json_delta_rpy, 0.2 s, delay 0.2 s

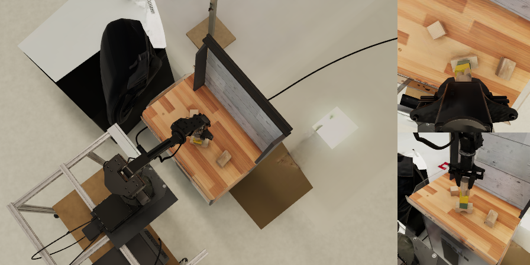R 257 10 133, 2 0 -100, 39 -92 1, 27. Camera 78 -206 1432, 14 17 -98, 77 -64 0

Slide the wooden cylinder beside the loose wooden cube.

{"arm": {"position": {"x": -9.9, "y": 22.9, "z": -6.1}, "rotation": {"roll": 0.1, "pitch": 0.0, "yaw": 0.5}, "grip": 0.29}}
